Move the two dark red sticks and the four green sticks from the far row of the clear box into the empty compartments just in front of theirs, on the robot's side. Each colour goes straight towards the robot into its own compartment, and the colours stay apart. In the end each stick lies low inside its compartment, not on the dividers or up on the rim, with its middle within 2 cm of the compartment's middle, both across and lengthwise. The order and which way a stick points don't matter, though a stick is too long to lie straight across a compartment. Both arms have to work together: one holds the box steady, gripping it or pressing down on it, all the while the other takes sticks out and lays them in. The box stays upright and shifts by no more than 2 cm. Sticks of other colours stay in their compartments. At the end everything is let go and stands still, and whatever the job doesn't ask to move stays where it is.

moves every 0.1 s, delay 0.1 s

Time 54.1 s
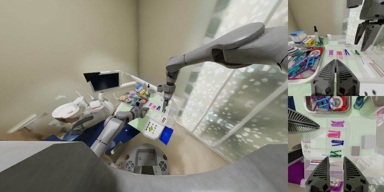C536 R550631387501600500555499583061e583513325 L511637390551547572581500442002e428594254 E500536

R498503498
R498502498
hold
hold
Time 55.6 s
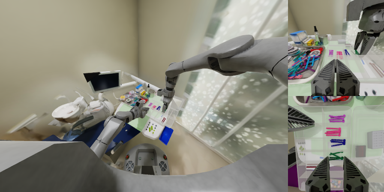C536 R550641386501600500559499581061e583520325 L511637390551547572581500442002e428594254 E500536

R500503500
R499503500
R499502500
hold
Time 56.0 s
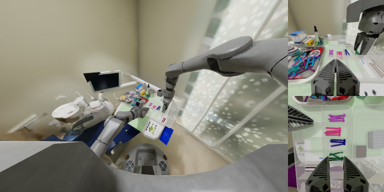C536 R550642386501600500559499581060e582521325 L511637390551547572581500442002e428594254 E500536

R499501499499499500495
R499501499499499500495
R500501500500500500492
R501501500500500500492
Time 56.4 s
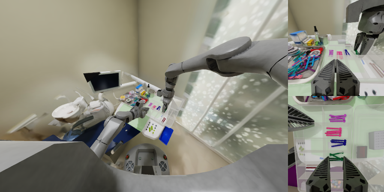C536 R550642386501600500558500581056e582521325 L510637390551547572581500442002e428594254 E500536

R501501500500500500495
R501501500500500500495
R501497501500500500506
R501493501
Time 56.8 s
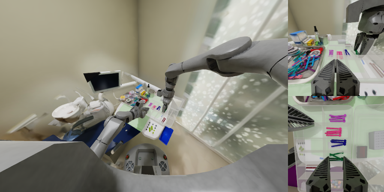C536 R550642386500600500558500581055e582520325 L510637390551547572581500442002e428594254 E500536

R500486501
R500479501
R501477502
R501476503
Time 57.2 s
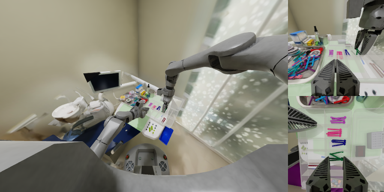C536 R550638385501600499558500581055e583518325 L510637390551547572581500442002e428594254 E500536

R500484502
R500492502
R500496502
R501496502
